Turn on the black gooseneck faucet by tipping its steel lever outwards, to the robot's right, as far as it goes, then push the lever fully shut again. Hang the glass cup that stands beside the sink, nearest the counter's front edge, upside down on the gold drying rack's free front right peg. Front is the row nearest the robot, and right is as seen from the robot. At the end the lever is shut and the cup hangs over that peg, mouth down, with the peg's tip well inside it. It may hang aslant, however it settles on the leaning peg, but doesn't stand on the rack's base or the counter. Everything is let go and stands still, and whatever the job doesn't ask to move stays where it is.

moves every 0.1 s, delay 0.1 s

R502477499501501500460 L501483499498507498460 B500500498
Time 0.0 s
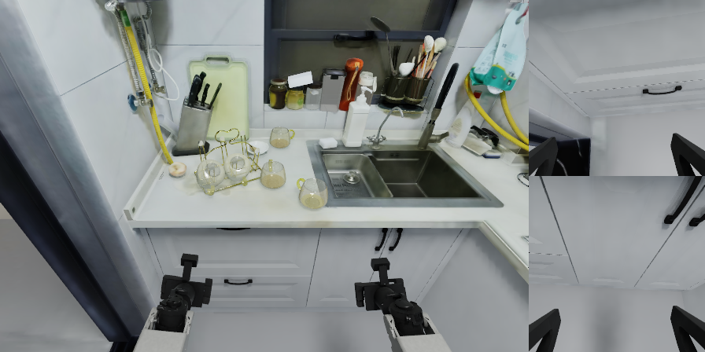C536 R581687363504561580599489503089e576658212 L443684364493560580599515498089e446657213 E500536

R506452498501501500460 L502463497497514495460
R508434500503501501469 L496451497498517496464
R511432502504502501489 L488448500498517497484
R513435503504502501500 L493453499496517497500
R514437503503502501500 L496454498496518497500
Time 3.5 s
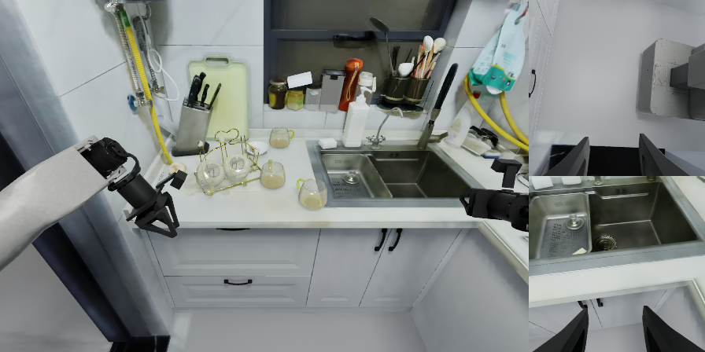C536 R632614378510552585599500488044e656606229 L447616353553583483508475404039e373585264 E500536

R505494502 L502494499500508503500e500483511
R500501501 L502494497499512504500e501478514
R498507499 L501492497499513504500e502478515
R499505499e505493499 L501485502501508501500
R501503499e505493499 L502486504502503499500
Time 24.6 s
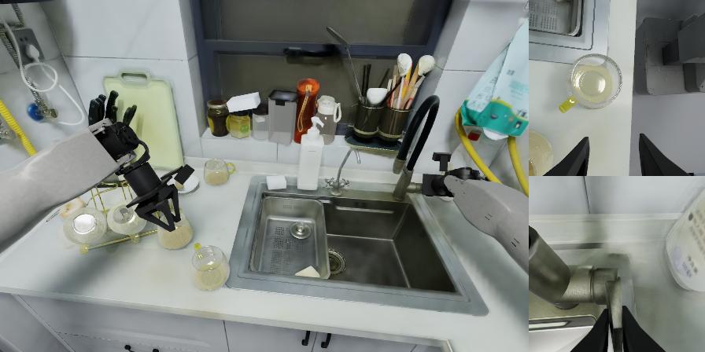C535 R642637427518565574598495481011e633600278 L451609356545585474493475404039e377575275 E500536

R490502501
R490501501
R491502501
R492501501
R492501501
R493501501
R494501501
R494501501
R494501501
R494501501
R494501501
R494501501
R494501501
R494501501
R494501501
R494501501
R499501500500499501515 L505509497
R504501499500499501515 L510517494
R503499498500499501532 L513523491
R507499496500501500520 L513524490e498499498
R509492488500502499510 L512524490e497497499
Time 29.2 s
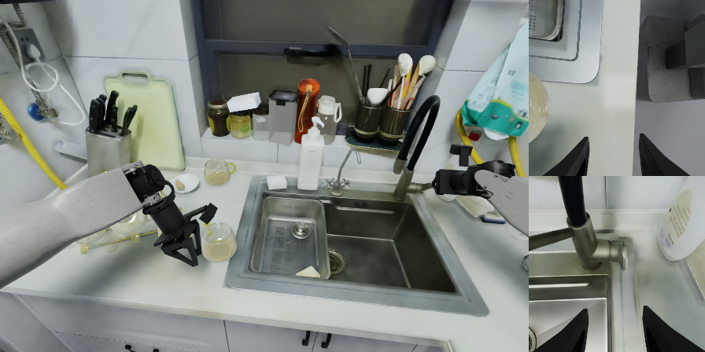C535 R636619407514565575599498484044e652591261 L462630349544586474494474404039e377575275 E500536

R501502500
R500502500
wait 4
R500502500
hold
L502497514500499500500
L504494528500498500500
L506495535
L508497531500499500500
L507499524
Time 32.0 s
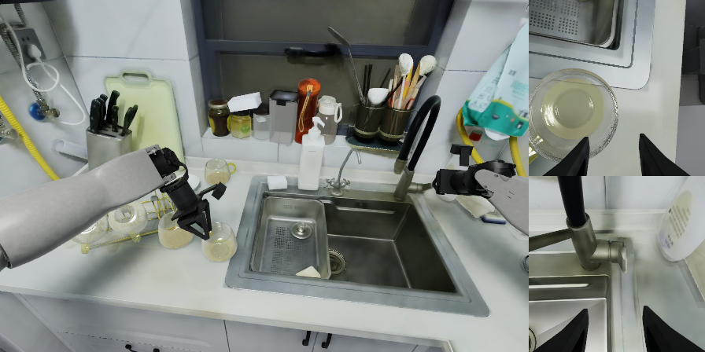C535 R636619407514565574599497484044e652591261 L465630369545586475498473404039e389573288 E500536

L499502500
L499504499
L500503500
hold
hold
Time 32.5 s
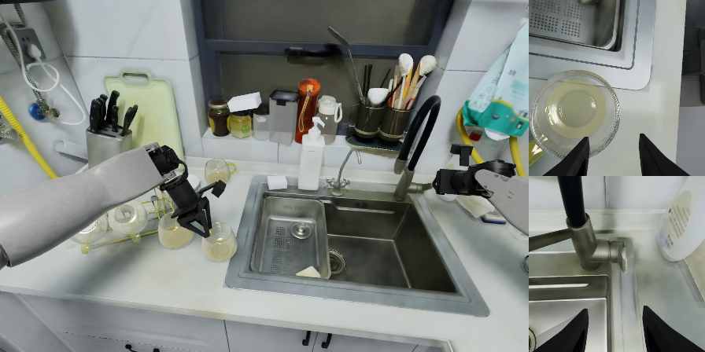C535 R636619407514565574599497484044e652591261 L465630370545586475498473404039e389574289 E500536

hold
L509509498500499500500
L517518496
L518524493
L516527489
L509524491
L504519494
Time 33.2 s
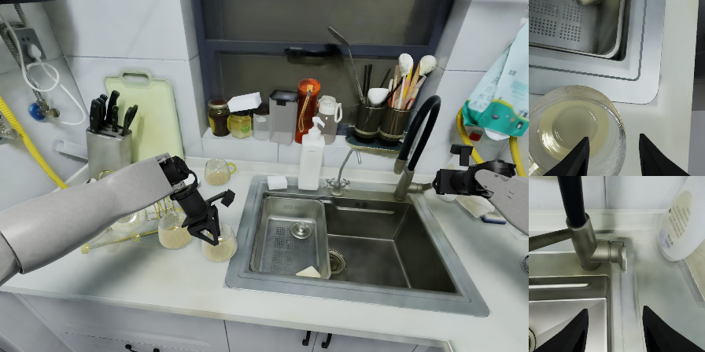C535 R636619407514565574599497484044e652591261 L471639368545586476498474403039e391577289 E500536

L502511496500499499461
L502505498500499499461
L501501499500499499475
L500501499500500500493
L499501500500500500493
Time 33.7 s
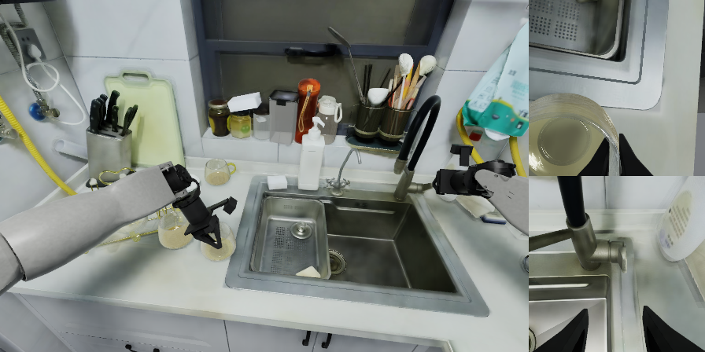C535 R636619407514565574599497484044e652591261 L472641367546586476499474403008e390579288 E500536

L499501500500500500493
L500497497500497500493
L501492495500494500493
L502489488499488499493
L502491484500482500493
L501495480500481500493
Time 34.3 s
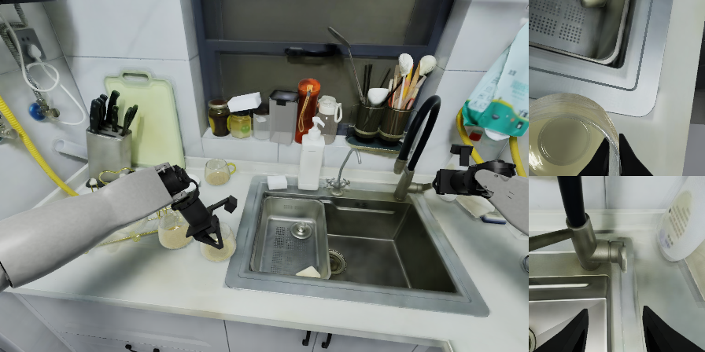C535 R636619407514565574599497484044e652591261 L474637364549586485515475404008e386580283 E500536

L499500478499481500493
L500505478498481499493
L501506477498482499493
L502506478498482500493
L502507478498482500493e481476485
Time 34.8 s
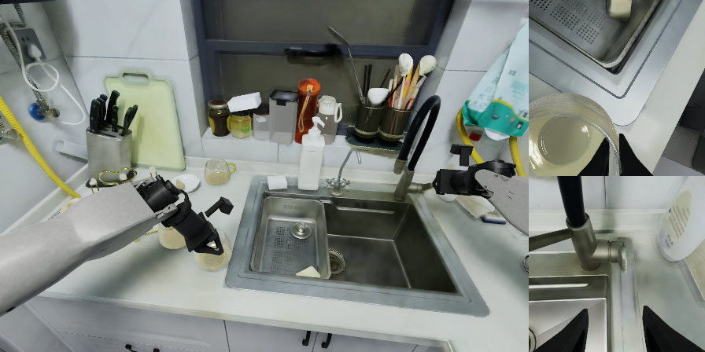C535 R636619407514565574599497484044e652591261 L474637357552586501543475414008e378583272 E500536

L501498492500479500493e484473491
L500488505502476500493e489484493
L501491509502476500493e494494494
L504498506500476500493
L505501503499477500493
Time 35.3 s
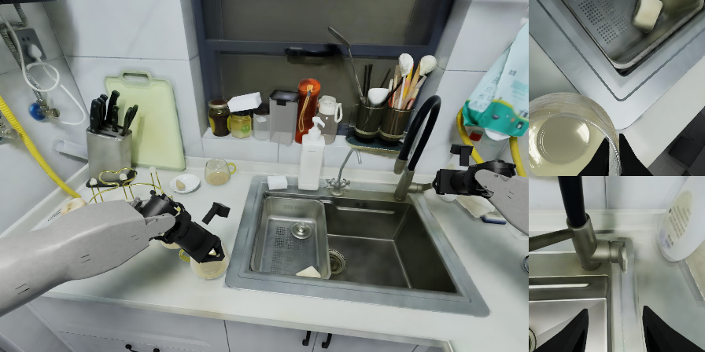C535 R636619407514565574599497484044e652591261 L475637356548586518569475432008e374577269 E500536

L505503503499478499493
L505504503499479499493e500497503
L505502504500480499493e501494506
L504495509501480500493
L505488514503481499493
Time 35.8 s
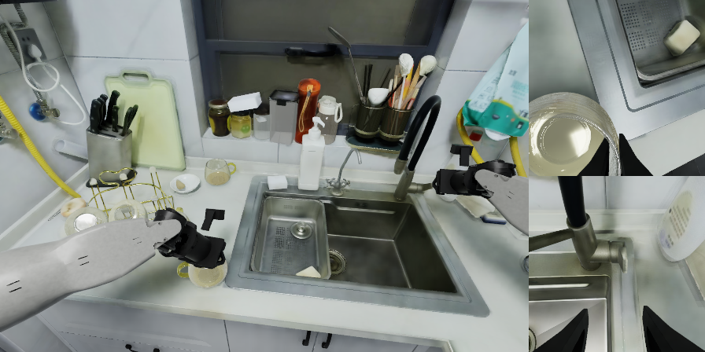C535 R636619407514565574599497484044e652591261 L475640357537587532590475464008e374578268 E500536

L505494510502482499493
L505501506500482499493
L504500506500482499493
L504500506501481499493
L504502506501481499493
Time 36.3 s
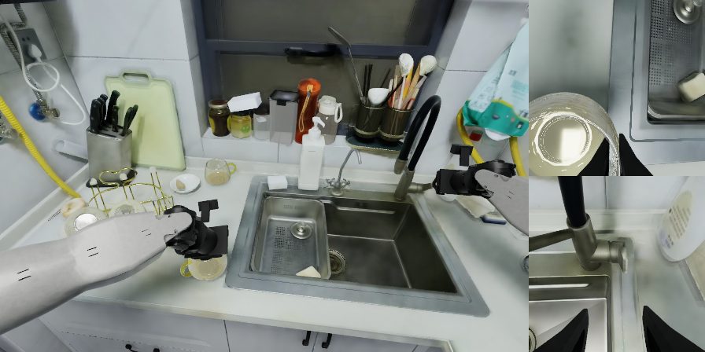C535 R636619407514565574599497484044e652591261 L474637362523586546597476497008e376580271 E500536

L503505506500482499493
L503506505500487499493
L503506504501490499493
L500503506501492500493
L500499508501495500493
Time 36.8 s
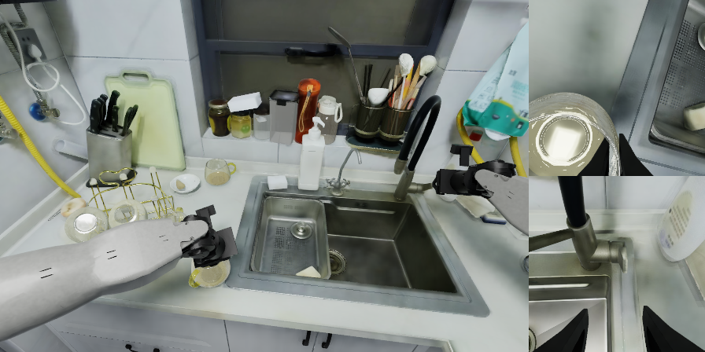C535 R636619407514565574599497484044e652591261 L475641363511586550594475522008e380580275 E500536

L501501506
L501502503
L501503501
L501501502
L501501501
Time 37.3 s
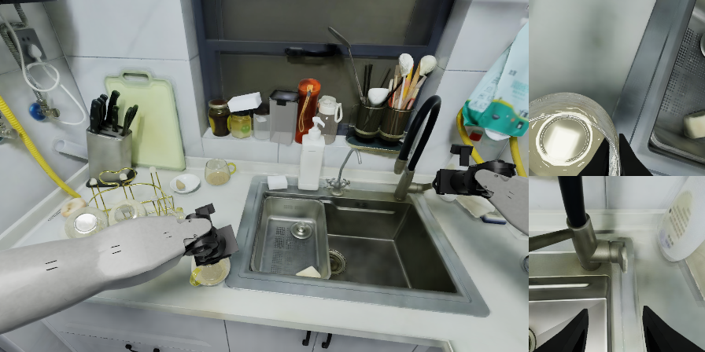C535 R636619407514565574599497484044e652591261 L475641364510586551594475524008e380578278 E500536

L501501501
L501502501
L501502501
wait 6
L500501500500500500517
L500501500500500500517
L499498500500500500525
L499496499500500500513
L496486498501500500507
L493477496
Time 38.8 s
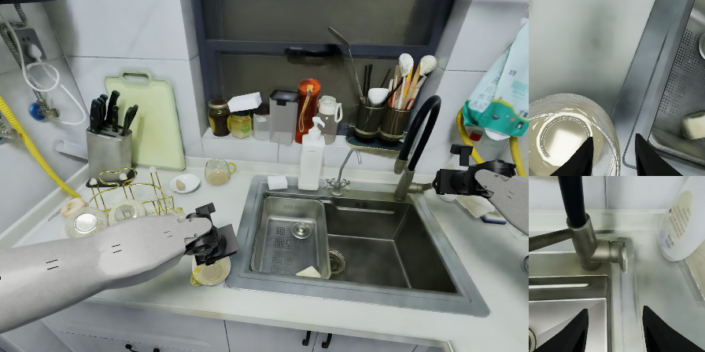C535 R636619407514565574599497484044e652591261 L475640364510586551594475524033e380577277 E500536

L490474495505504500500
L487475496511508501500
L484484491514510502500
L482495484513510502500
L481497481513510502500
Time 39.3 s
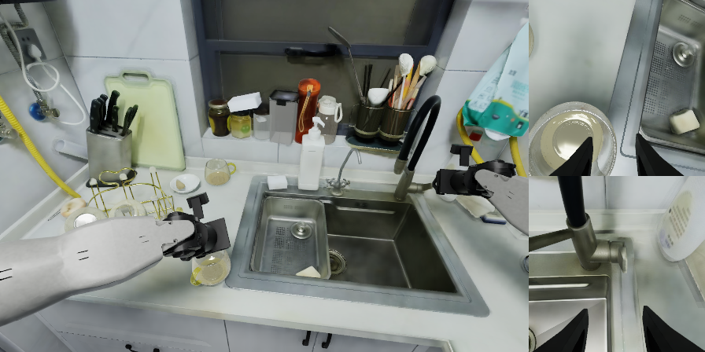C535 R636619407514565574599497484044e652591261 L472629362517576562595471508033e373570270 E500536

L479496480513510502500e478502456
L477497478514510502500e478502452
L476502475514510502500
L473509472512509502500
L474506476513508502500
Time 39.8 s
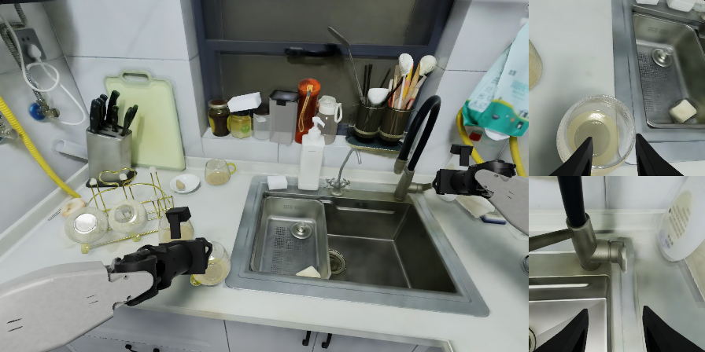C535 R636619407514565574599497484044e652591261 L464627351532557576595475479033e362569248 E500536

L475504478515508501500
L477506477515508501500
L477512477514507501500
L478514479514507501500
L481515483515507500523
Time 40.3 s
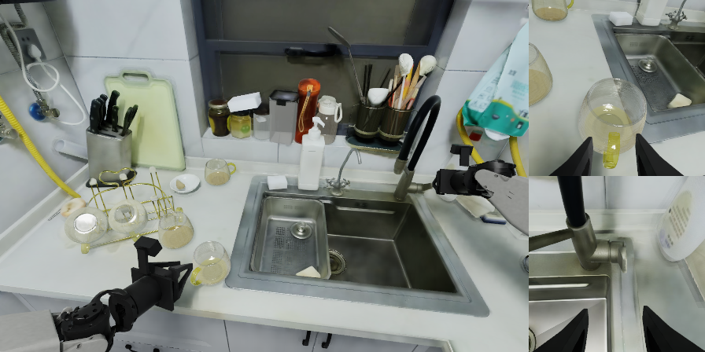C535 R636619407514565574599497484044e652591261 L456627342544536582590482460033e357565233 E500536

L481518486515507500523
L486521489514506500513
L490520493512505500500
L494516496509504500500e502514498
L500513498507503500500e503516501
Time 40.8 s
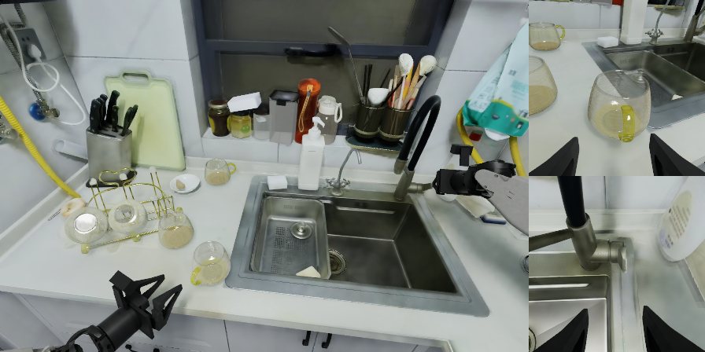C535 R636619407514565574599497484044e652591261 L449634337553515583585493447055e356566228 E500536

L502513498507503500500e503517501
L502520495507504500500e503518503
L500524495506503500500e504518504
L500521496505503499500
L502517497504503499500
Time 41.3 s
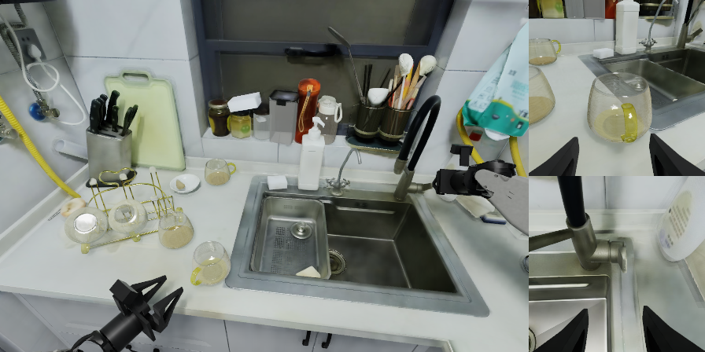C535 R636619407514565574599497484044e652591261 L449639337557504582582498443055e357571229 E500536

L501509499503502500500
L501503501
hold
hold
hold
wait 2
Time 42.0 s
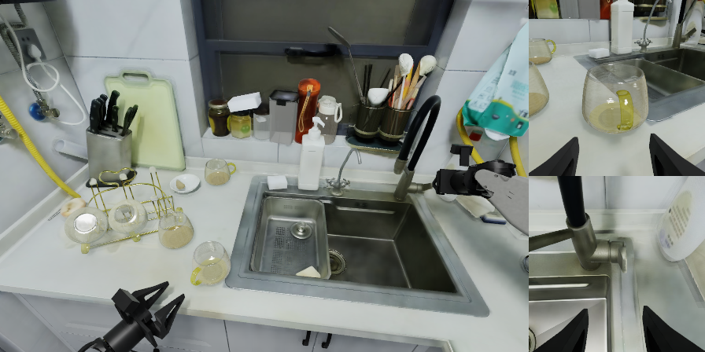C535 R636619407514565574599497484044e652591261 L450641337559502581581499441055e358574231 E500536

hold
hold
L500502500
L499502500
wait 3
L509507506504496498487
L516512510506493496487
L519514506504495496492
L518512505503497497500
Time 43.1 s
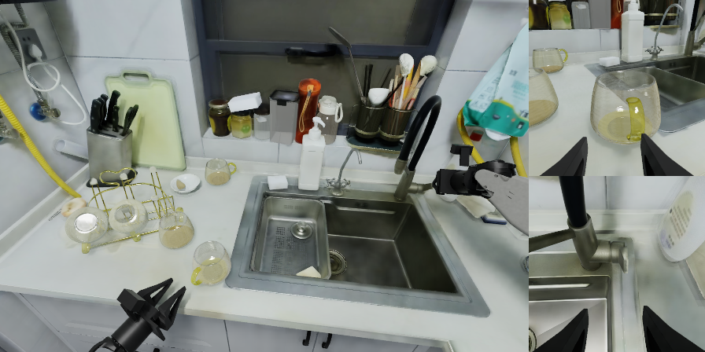C535 R636619407514565574599497484044e652591261 L452642340553495584585501447042e360579234 E500536

L511507509503496498500
L507506511503495498500
L509504508503496498500e508521503
L507504503e505516499
L504508501500498499500
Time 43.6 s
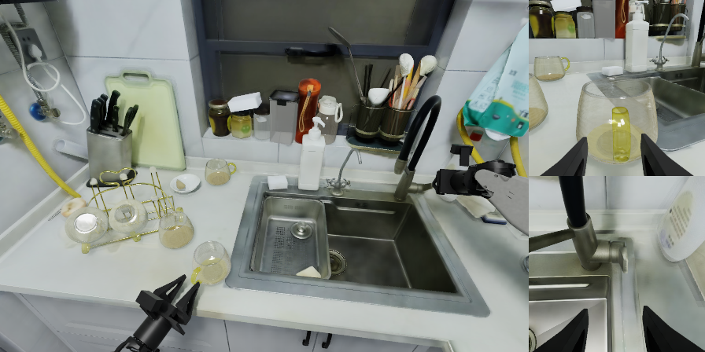C535 R636619407514565574599497484044e652591261 L458641345547486587588500452042e364587239 E500536

L502511501500498499500
L503506506
L505503507502498499500
L504500507502497499500
L503501504501498499460e504511498
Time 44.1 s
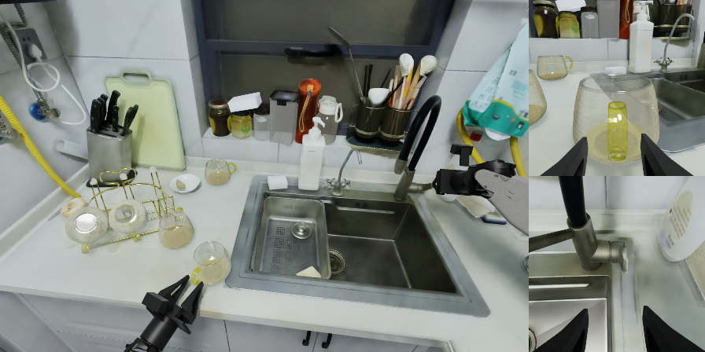C535 R636619407514565574599497484044e652591261 L459644346544486588589500455042e366591239 E500536

L502502501500500500460e502507496
L500507497499500501473
L500510496498500501487
L500510497498500501487
L499510497498500501487
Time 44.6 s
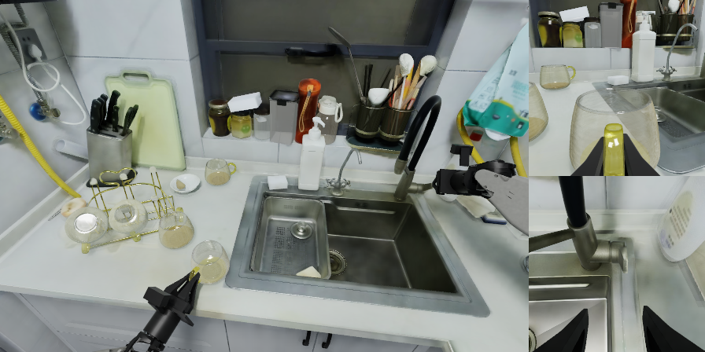C535 R636619407514565574599497484044e652591261 L460641348543482588590500456014e367593239 E500536

L499509497
L500508497
L500508498
L500507498
L500507498
L500507499
L499506499
L499506498
L500507498
L500507499
L500507499
L500506498
L499506498
L500497499
L500487499
L498472502500499504490
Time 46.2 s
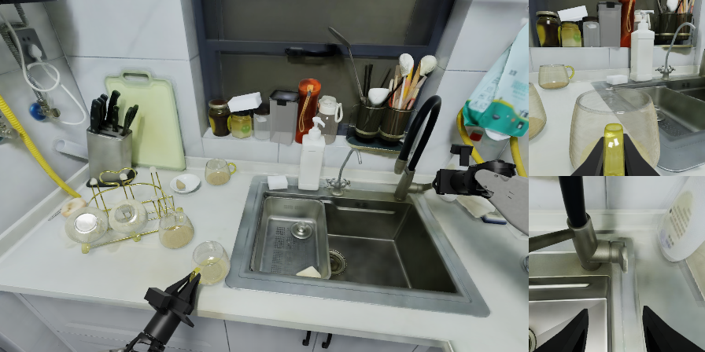C535 R636619407514565574599497484044e652591261 L461641347544483588590501456014e367592239 E500536

L496457507503498505490
L494449512507496510490
L495442516510495513490e492485495
L498443516511495516490e494487497
L498452513510495516490
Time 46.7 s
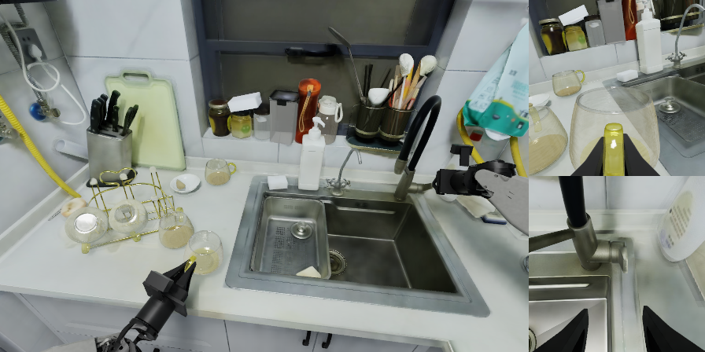C535 R636619407514565574599497484044e652591261 L458625351539491591590523463014e363584236 E500536

L499465510508497516490
L497463513510496516490
L497459515511496516490
L498461515510497516490
L499464514510497516490
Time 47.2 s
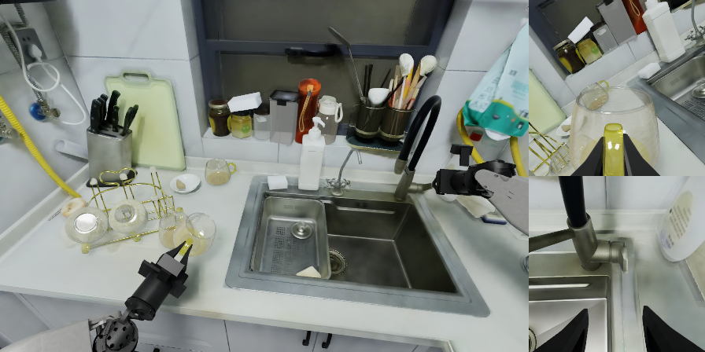C535 R636619407514565574599497484044e652591261 L457619354535498594579555472014e361580237 E500536

L498464515510497517490
L498464515509497517490
L498465515509498517490
L498465515509498517490
L498467516509498517490
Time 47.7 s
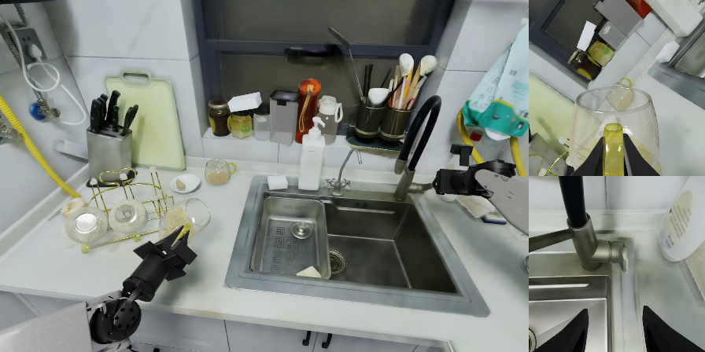C535 R636619407514565574599497484044e652591261 L455613359530501595559578480014e361578238 E500536

L498467516509498517490
L497467516509499517490
L497469517508499517490
L497471517508498518490e501502506
L496472517507498518490e502502506
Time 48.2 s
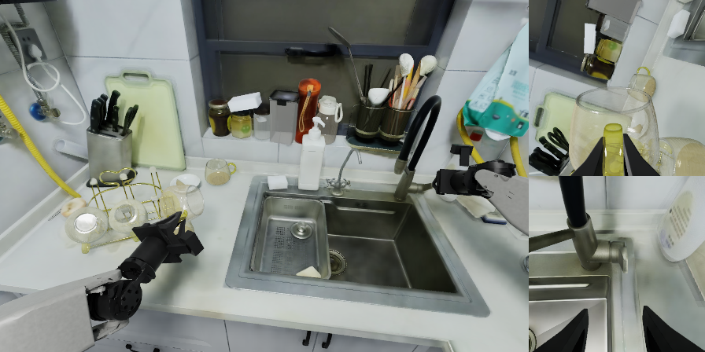C535 R636619407514565574599497484044e652591261 L452606365525505597530594487014e361576241 E500536

L498474516507499517490
L499482514505500518490
L499474516507500518490
L497469519508500518490
L497470518507501518490
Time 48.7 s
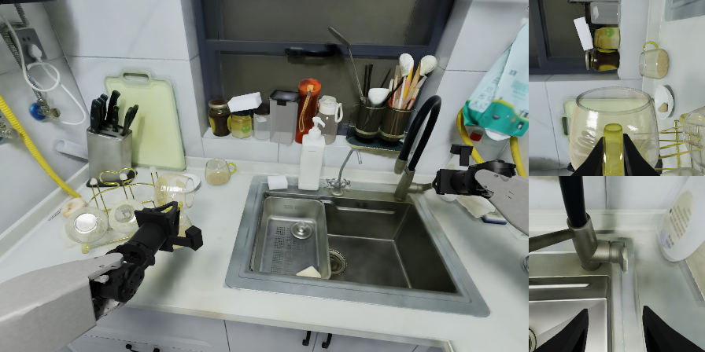C535 R636619407514565574599497484044e652591261 L448604371519510598496600491014e362575243 E500536

L497474517506501519490
L497475517506501519490
L497475518506501519490
L497476517505501519490
L497476516505501519490
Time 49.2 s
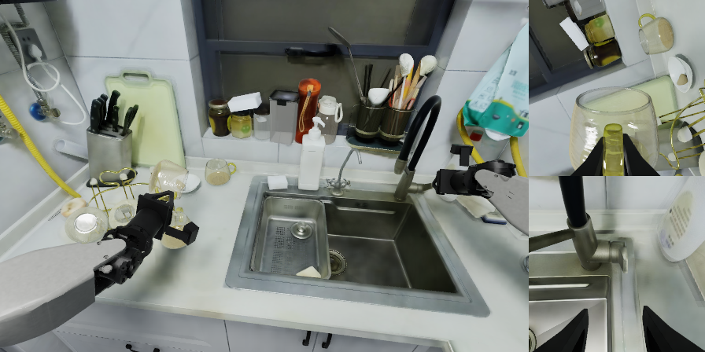C535 R636619407514565574599497484044e652591261 L443602377514513598462592493014e362573247 E500536

L497477516505502519490
L496479516504502519490
L495481516504502519490
L495481515503502519490e502501506
L495482515503502520490e502502506
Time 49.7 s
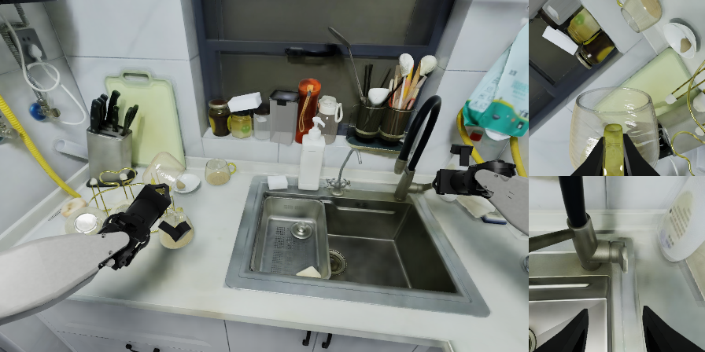C535 R636619407514565574599497484044e652591261 L438600384508517598430571493014e363571250 E500536

L495485513503502520490
L494492512500502520490
L493488513500502519490
L492481514502502520490
L491483512502502520490
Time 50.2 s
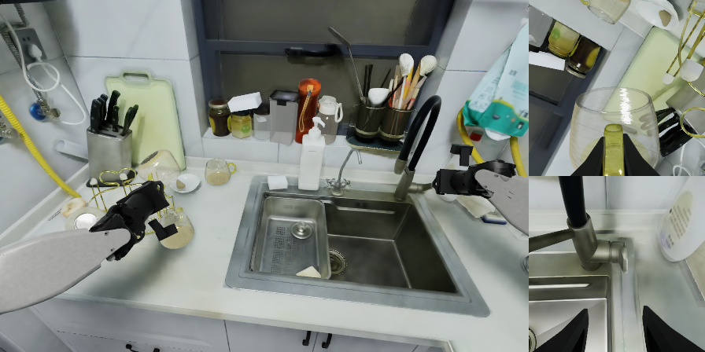C535 R636619407514565574599497484044e652591261 L432602388502521598410542493014e363571252 E500536

L491487511501503520490
L491488510500503518490
L492487509501502515490
L493485508501501513490
L497485506502501508490
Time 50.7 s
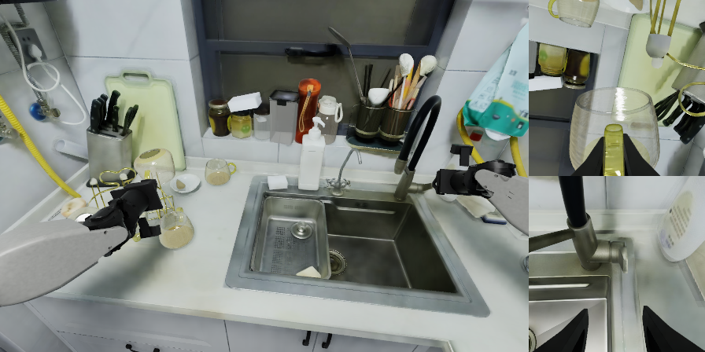C535 R636619407514565574599497484044e652591261 L427604391500523597402517496014e363569253 E500536

L498486506502501506490
L497486505501501508490
L495488506501501510490
L495486506501502510490
L496486506501501507490
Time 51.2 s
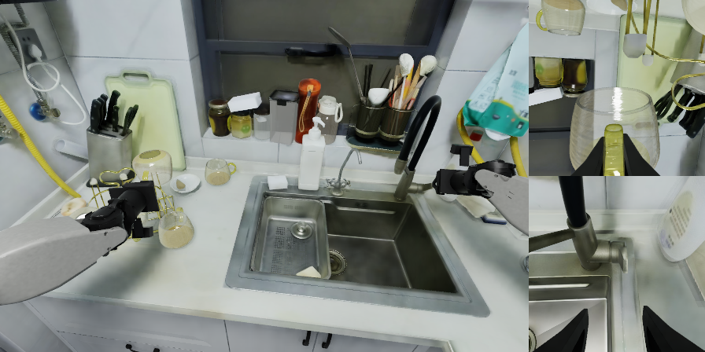C535 R636619407514565574599497484044e652591261 L425605391497525597400503496014e363569253 E500536

L499485505502501504490
L501484505503501502490
L501485504
L501485504
L502484504
L501484504
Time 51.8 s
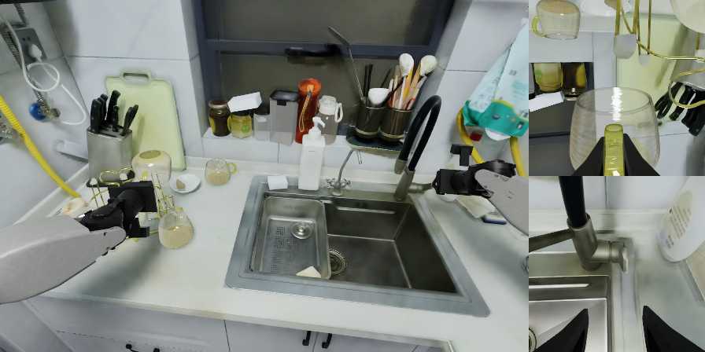C535 R636619407514565574599497484044e652591261 L424605392497525597400499497014e363568253 E500536

L501487504
L500494502
hold
hold
hold
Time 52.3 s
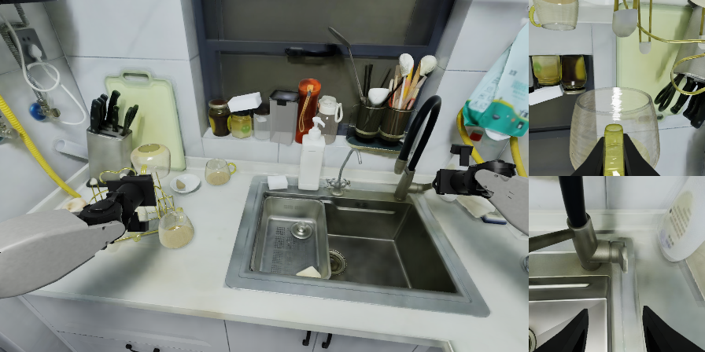C535 R636619407514565574599497484044e652591261 L424601393497523597400498497014e363568253 E500536

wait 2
L497515497501504501490
L493529494502509501490
L490529493501506501490
L486537494500504501490
L494533498502506500490
L498524500502505500490
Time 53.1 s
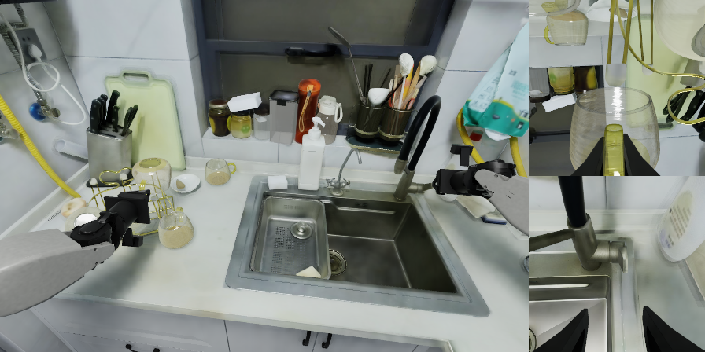C535 R636619407514565574599497484044e652591261 L422613391510519598401497511014e362570249 E500536

L498524500
L502521501
L505519502
L505517502
L504510501
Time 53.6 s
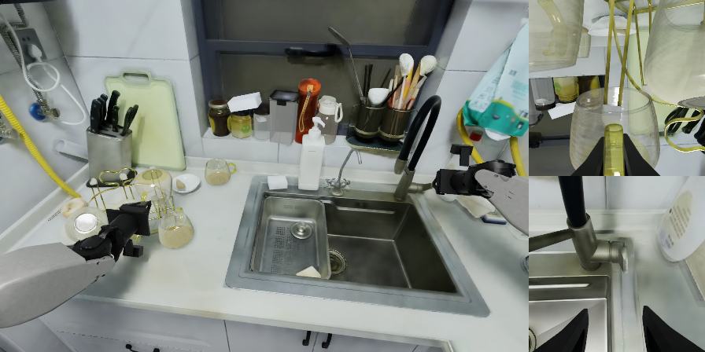C535 R636619407514565574599497484044e652591261 L420623391511520597401496512014e363572250 E500536

L502507501
L502507502
L502510502
L503511501
L504511501
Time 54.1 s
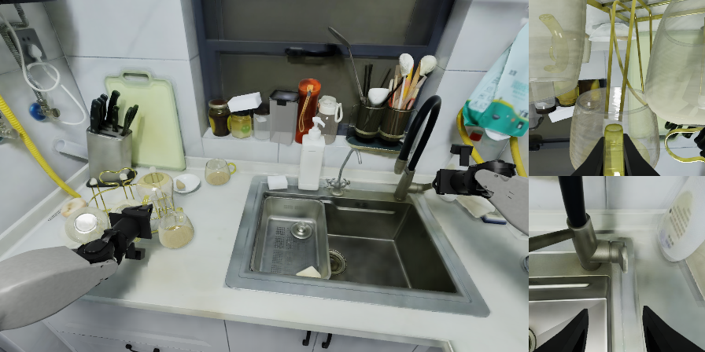C535 R636619407514565574599497484044e652591261 L420626391511520597401496512014e364573251 E500536

L503509501
L503505501
L503503500
L503502501
L503502501
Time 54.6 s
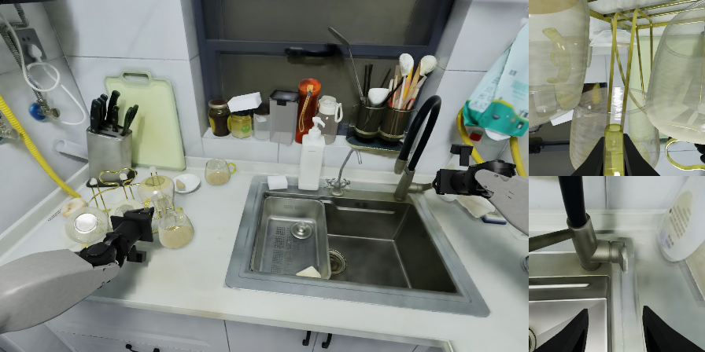C535 R636619407514565574599497484044e652591261 L420628391511520597401496512014e364574252 E500536

L503502501
L502502500
L501502500
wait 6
L499506500
L499510500
L500511500
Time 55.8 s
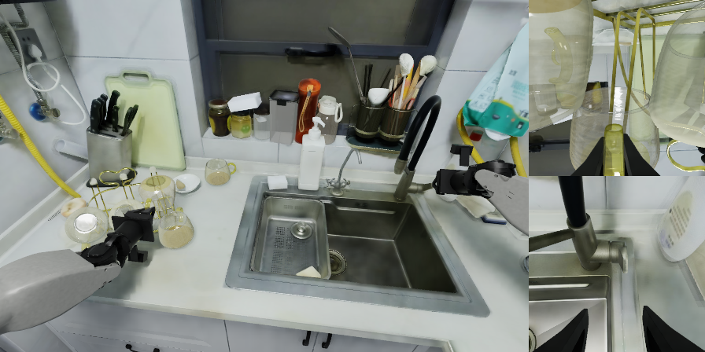C535 R636619407514565574599497484043e652591261 L420629392511519598401497512014e365575252 E500536

L501510500498500500490
L501509499496500499490
L500507499495500498490
L499506499494500498490
L498504500495499499490
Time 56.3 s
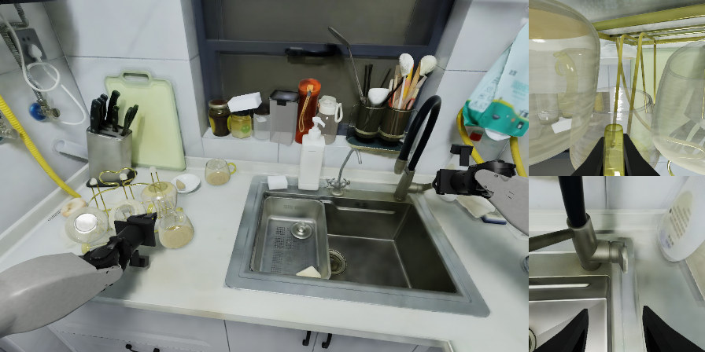C535 R636619407514565574599497484043e652591261 L421633391512524596401498513014e365575253 E500536

L499502500496499500490
hold
L498500500
L498500500
L498501500
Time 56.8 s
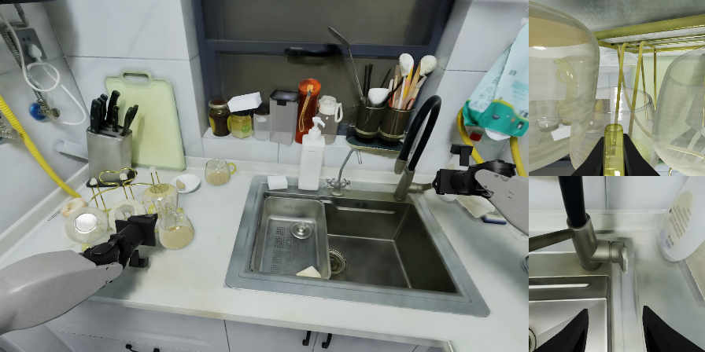C535 R636619407514565574599497484043e652591261 L421634391512528595401498513014e365575253 E500536

L498501500
L498500500
hold
hold
hold
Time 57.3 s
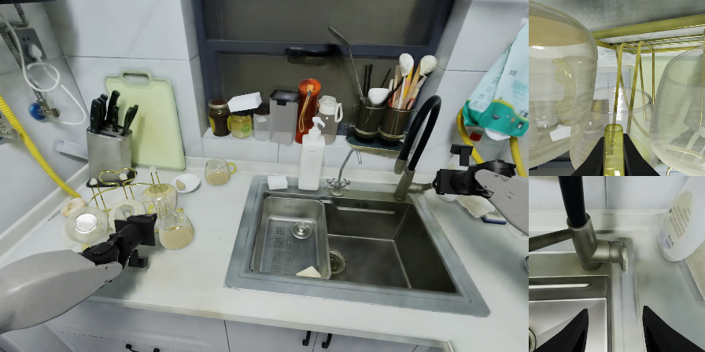C535 R636619407514565574599497484043e652591261 L421634391511529595401499512014e365575253 E500536

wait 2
L500501500500500500514
hold
L500502499500500500508
L499505498
L499503492
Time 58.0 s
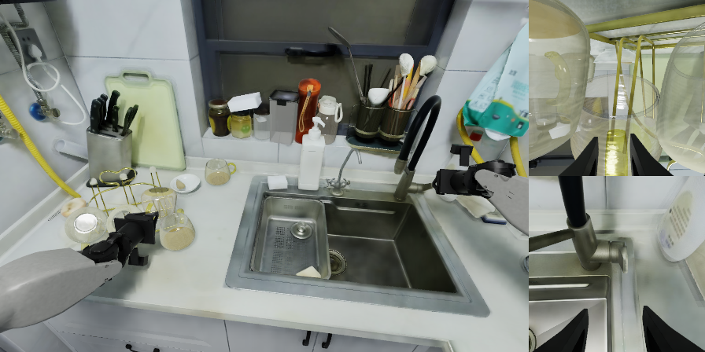C535 R636619407514565574599497484043e652591261 L421633391511528595401499512024e365574252 E500536

L499500486
L498497478
L495496473
L494493468499500500523
L494493468499500500523
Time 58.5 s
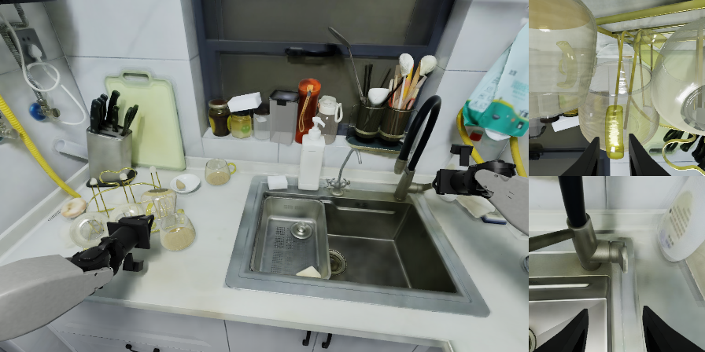C535 R636619407514565574599497484043e652591261 L420629383511528595401500512027e362571246 E500536

L494495474499500501514
L495496479
L498497482
L500498484
L498499487
